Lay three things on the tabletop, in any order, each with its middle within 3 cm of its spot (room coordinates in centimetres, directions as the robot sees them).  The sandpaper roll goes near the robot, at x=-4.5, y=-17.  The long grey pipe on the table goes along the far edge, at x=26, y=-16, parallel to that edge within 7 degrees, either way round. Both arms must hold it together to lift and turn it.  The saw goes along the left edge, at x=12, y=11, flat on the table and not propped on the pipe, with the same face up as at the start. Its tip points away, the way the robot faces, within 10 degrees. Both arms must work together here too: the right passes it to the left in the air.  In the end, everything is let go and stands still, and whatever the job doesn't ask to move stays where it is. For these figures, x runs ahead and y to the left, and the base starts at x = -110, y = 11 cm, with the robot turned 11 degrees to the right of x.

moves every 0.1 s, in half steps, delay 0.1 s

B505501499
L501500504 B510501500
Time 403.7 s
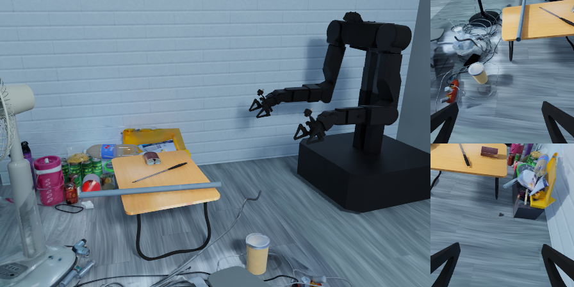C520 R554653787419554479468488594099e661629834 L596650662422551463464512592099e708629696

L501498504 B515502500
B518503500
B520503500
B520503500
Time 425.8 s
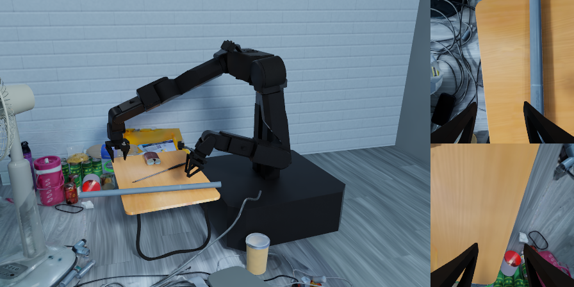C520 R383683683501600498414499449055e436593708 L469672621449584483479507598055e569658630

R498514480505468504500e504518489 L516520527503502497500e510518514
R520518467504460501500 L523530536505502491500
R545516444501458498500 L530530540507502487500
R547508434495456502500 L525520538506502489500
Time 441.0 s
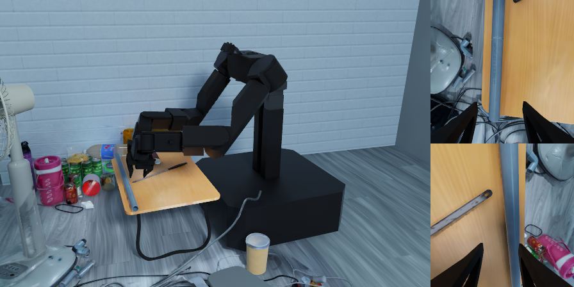C520 R403681672468594490408466482043e465643734 L418670612474592528591514538052e501617580

R560496529481532500500 L537506532511502498500
R556492534482534502500 L538506530511502498500
R555494536484534503500 L538504530511504500500
R560494536484532503500 L539504528511502500500
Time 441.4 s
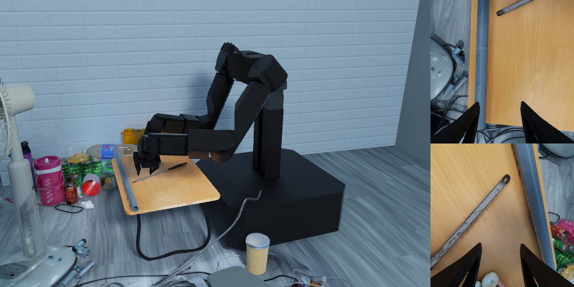C520 R414681679466593489406467509046e483654736 L425670618476591535592510537048e506621579

R559496538485532501500 L536504530511502500500
R558494539485532501500 L538504530511502500500
R558494539482532496500 L537504532513502498500
R560496540480530491500 L538504530511504498500
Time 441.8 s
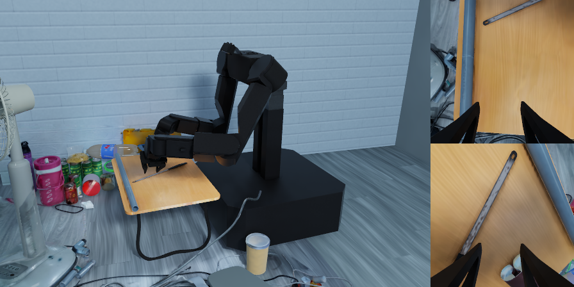C520 R426681687464592487411470533046e501660738 L431670624477588541593507537048e511625579

R558498541479530488500 L539504528509502499500
R556500545481530489500 L538502530511502500500
R555504543480528491500e572504531 L540504531511504500500
R549506536482524492500e559500542 L532504524509502499500
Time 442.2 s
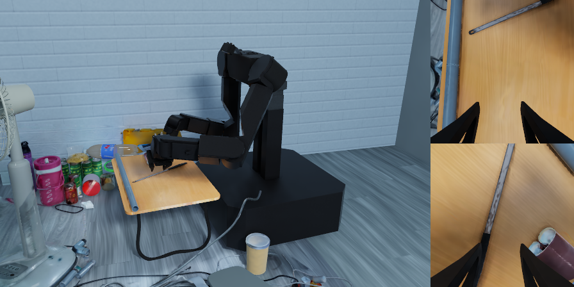C520 R438681694469593480418485555046e517662739 L437670629479586546594504535048e516628579

R535508538493514495500 L525500519509502499500
R525504532492510499500 L523502514506502500500
R520502526492512499500 L521502514506500500500
R520506526494512498500e525496538 L521504512507500498500
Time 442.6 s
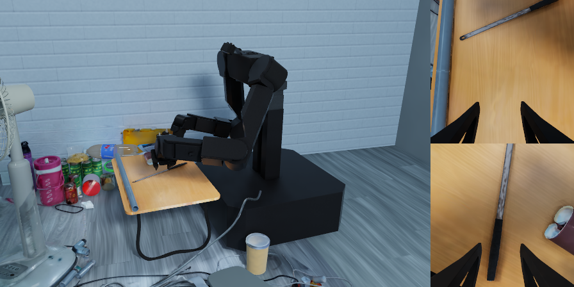C520 R445682698470592474424494565046e527661744 L441670633480584550594502534048e518629579

R517504519494508498500e515494543 L518502510507502498500
R516504520500502500500 L514502507
R512502513 L513504507
R511502510496504501500 L514504507
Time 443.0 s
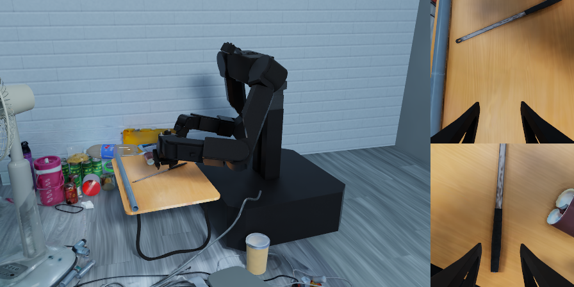C520 R448682702470591472428497570046e531660749 L443670634481583552594501533048e520630579

R511502510496506501500e510494531 L514504507
R513504517496506499500e511494536 L516504510504500499500
R510504514 L514504507
R504502508 L511504504
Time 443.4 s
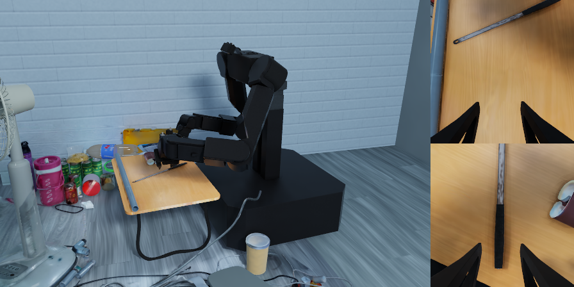C520 R450683703470590470431501572046e533659752 L444670635481583552594501533048e520631579

R501502504 L506502500
R501502504 L506502502
R500502506 L506502502
R501502504 L506504502
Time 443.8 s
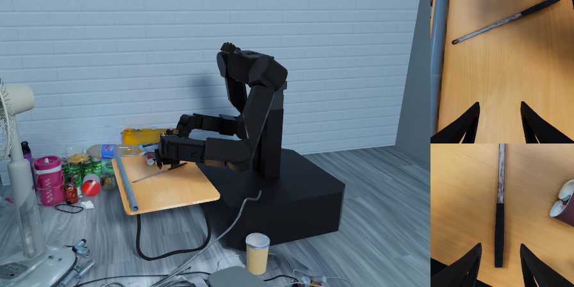C520 R451683703470590470431501572046e533659752 L445670635481583553594501533048e521631579

R501502504 L504504501
R501502504
R499504502
R500502500
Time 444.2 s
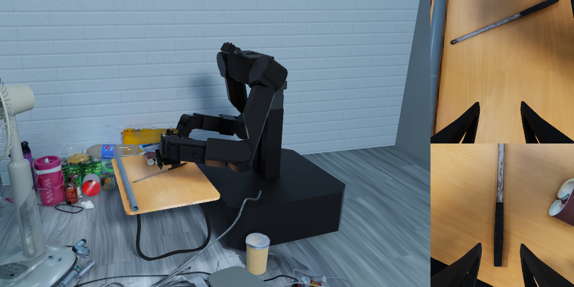C520 R451682704469590470431500572046e534659753 L445671636481583553594500533048e522631579

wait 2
R501524496
R505544493500502500500
R510544497
R512544496500502494500
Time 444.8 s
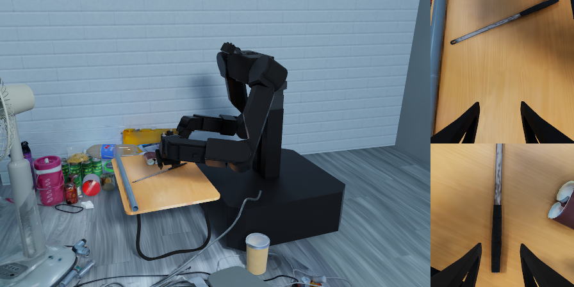C520 R450686704467590470431499572046e534658753 L445671636481582553594500533048e522631579

R505540493e499500510
R508544494e498500512
R511542498504498495500
R502534505
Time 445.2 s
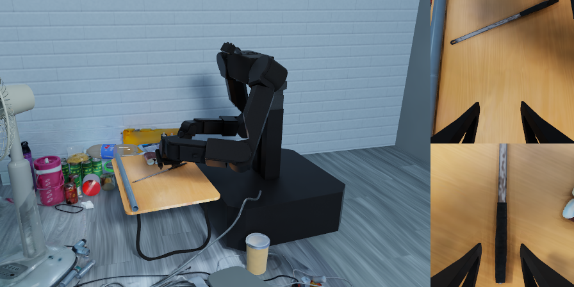C520 R451691702467589470432500573046e535658755 L445671636481582553594500533048e522631579

R506530500
R506522500
R506522500
R502524501
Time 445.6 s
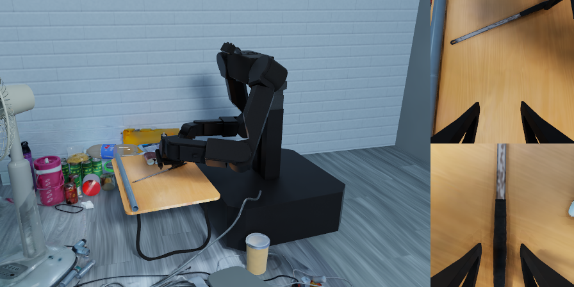C520 R451694702467590470432500573046e535658755 L445671636481582553594500533048e522631579

R504528501
R504524501
R504518501
R504512501
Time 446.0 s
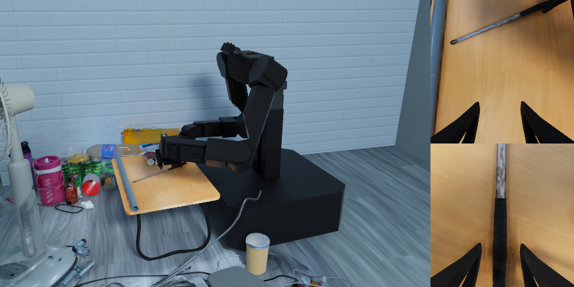C520 R451697702468590470432500573046e535658755 L445671636481582553594500533048e522631579

R504510501
R504510501
R504510501
R502510501
R502508501
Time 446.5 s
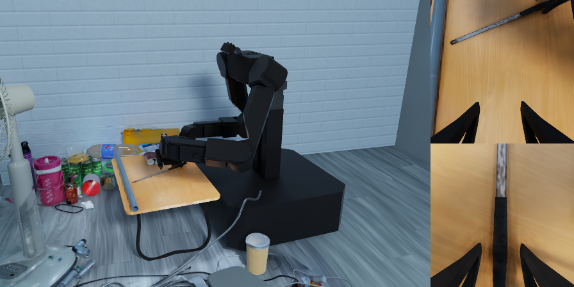C520 R451698702468590470432500573046e535658755 L445671636481582553594500533048e522631579

R500504500
hold
hold
R500502500500500500460
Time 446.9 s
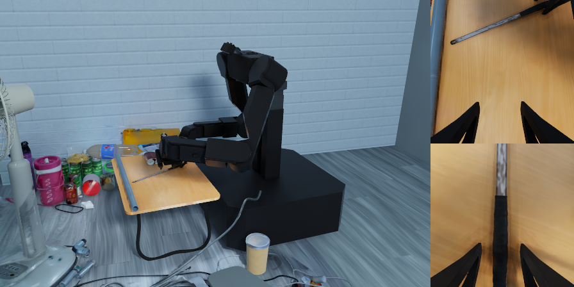C520 R451698703469590471432500573046e535658755 L445671636481582553594500533048e522631579

R500502500500500500460
R500502500500500500468
R500502500500500500483
R500502500500500500483
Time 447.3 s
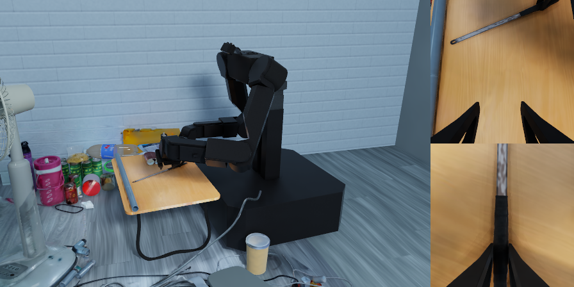C520 R451698703469590471432500573018e535658755 L445671636481582553594500533048e522631579

R500502500500500500483
R500490500
R500476500
R497444497499498502490
R493416491497496503490
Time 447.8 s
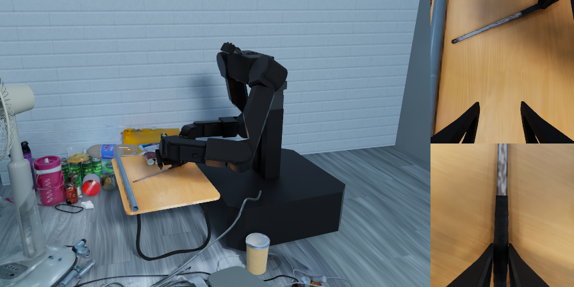C520 R453696703471592472432500573018e534658755 L445671636481582553594500533048e522631579

R479414480495488507490
R468424472495480509490
R465452467497470508490e418502529
R468472457497464508490e408496538
